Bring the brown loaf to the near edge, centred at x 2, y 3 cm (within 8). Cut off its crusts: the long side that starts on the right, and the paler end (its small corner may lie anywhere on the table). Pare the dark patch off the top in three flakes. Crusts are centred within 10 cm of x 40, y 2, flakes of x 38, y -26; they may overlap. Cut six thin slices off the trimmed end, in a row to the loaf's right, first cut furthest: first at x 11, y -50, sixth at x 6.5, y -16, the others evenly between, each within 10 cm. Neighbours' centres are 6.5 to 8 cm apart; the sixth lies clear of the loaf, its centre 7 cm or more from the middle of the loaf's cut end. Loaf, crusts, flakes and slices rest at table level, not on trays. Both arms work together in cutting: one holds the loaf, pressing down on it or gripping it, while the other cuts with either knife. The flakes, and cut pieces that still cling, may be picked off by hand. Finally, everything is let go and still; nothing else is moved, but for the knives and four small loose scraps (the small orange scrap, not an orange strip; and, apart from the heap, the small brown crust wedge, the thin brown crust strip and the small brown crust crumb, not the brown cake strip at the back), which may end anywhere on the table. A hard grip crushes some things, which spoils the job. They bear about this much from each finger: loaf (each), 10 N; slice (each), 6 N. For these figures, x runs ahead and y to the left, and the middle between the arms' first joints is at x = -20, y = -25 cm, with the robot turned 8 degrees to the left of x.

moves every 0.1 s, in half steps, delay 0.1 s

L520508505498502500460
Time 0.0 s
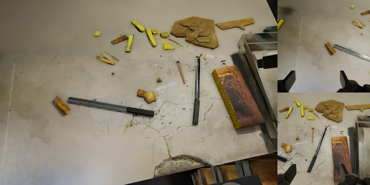C564 R583598318489588547599503517089e592555168 L404600284491589544598499521090e448554140

L539516509496502499460
L582534521492506501461
L619548532490508499478
L654562543486510498494
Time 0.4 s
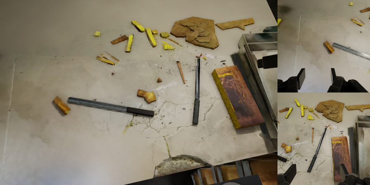C564 R583598318489588547599503517089e592555168 L411604285492590542598501518050e447552141

L669570551484512498500
L676574554482512498500
L678576557482512498500
L680576557480512497500
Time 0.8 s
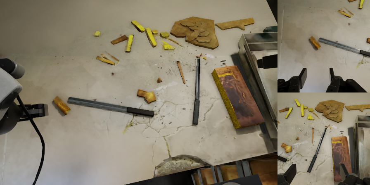C564 R583598318489588547599503517089e592555168 L433613290493593536599502512050e443547146

L682574557480512495500
L684570559478512495500
L685570562478512495500
L687572562478510495500
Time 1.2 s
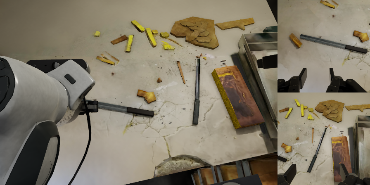C564 R583598318489588547599503517089e592555168 L461626297495596528600504504050e442535165

L691574562479510493500
L693576563477510493500
L694576561476512495500
L687576564478512497500
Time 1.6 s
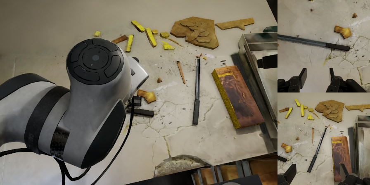C564 R583598318489588547599503517089e592555168 L485636303497598520600503498050e445528186

L682576569480512497500
L682576573480510497500
L684578573478510497500
L684584570478510499500
